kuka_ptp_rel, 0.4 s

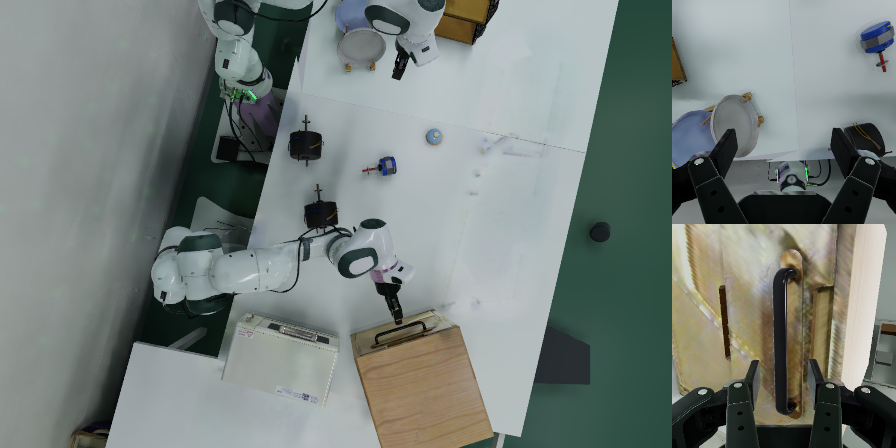R joints 4 21 15 -89 -69 108 11, 739 -364 302, 45 -74 -50, 26 -43 87, 42. L joints 2 3 -5 -86 1 86 4, 554 395 366, -5 2 -100, -6 -100 -1, 87. Camera 503 -193 1554, -1 5 -100, 97 25 0

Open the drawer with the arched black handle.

R: PTP_REL {A1 -1.22, A2 1.96, A3 -2.15, A4 0.51, A5 -0.86, A6 3.54, A7 0.05}
R: GRIP(41.9)
L: GRIP(87.6)
